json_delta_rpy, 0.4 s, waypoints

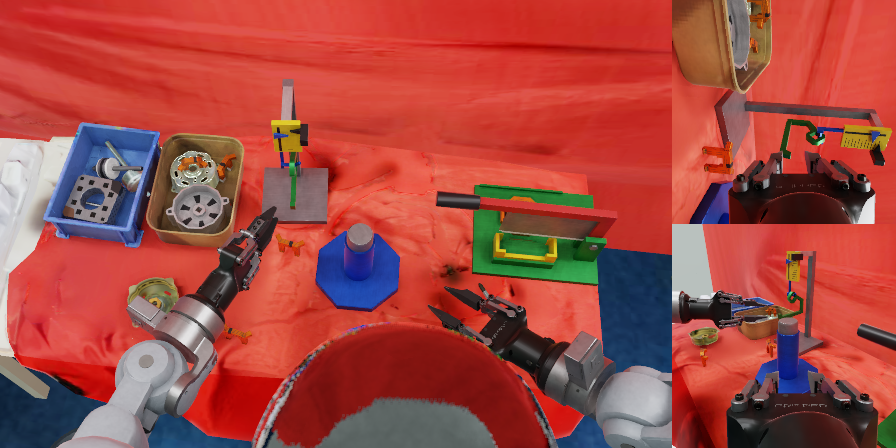R 374 -81 127, 54 77 -33, 82 -57 0, 35. L 479 180 119, 92 -37 -10, 12 2 99, 27. Camera -33 21 1107, 46 5 -89, 12 -99 0

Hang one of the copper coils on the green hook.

{"right": {"position": {"x": 0.0, "y": 0.0, "z": 0.1}, "grip": 0.33}, "left": {"position": {"x": -50.4, "y": 10.3, "z": -1.3}, "rotation": {"roll": 15.1, "pitch": -1.1, "yaw": -3.5}}}
